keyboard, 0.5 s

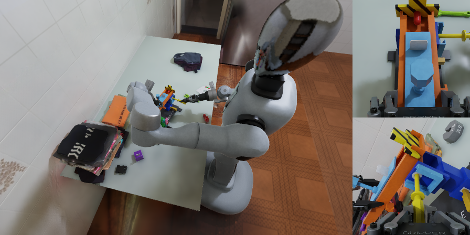R 36 879 742, -96 28 -2, 25 87 42, 16. L -118 853 696, 25 86 44, 87 0 -49, 60. Camera 1041, 0 82 57, 100 0 0

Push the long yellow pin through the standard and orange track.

R> a10 w6 x16 L> x41
